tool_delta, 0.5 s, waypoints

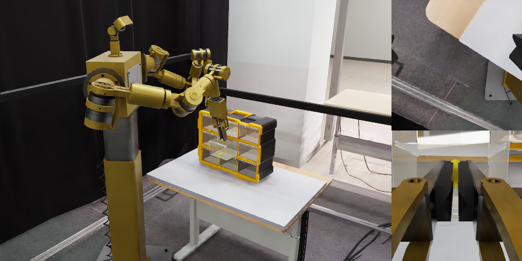R 140 698 1815, 20 95 23, 75 0 -66, 4. L 81 724 2259, 3 100 -2, -8 -2 -100, 91. Camera 921, 0 34 94, 100 0 0

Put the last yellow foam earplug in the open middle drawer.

R488501551499499500499 L500500500500500500500
